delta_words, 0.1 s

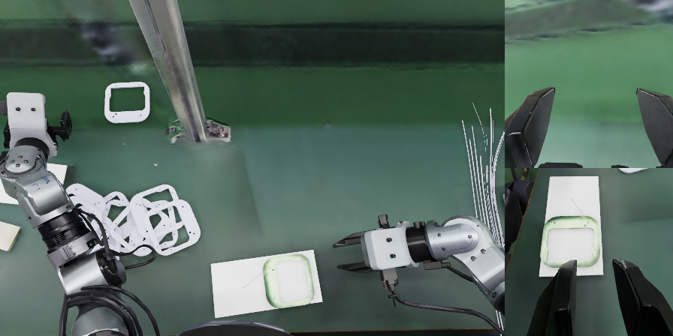R 159 589 19, -77 63 -11, -12 3 99, 25. L -354 637 269, -20 54 82, 97 25 7, 63. Camera 700, 3 97 26, 100 -3 0

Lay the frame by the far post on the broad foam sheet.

R right 0 tipaway 0 open 1 L right 76 down 30 away 28 tipnear 4 ccw 2 tipright 14 open 1
